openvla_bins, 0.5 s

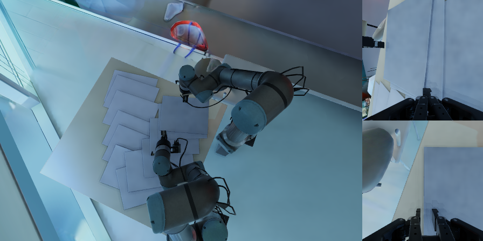R 27 -142 1432, 0 27 96, -8 96 -27, 25. L -91 79 1357, -1 -41 91, 1 91 41, 0. Camera 1373, 0 -27 -96

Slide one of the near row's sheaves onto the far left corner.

128 129 131 128 128 128 73 128 129 131 128 128 128 0
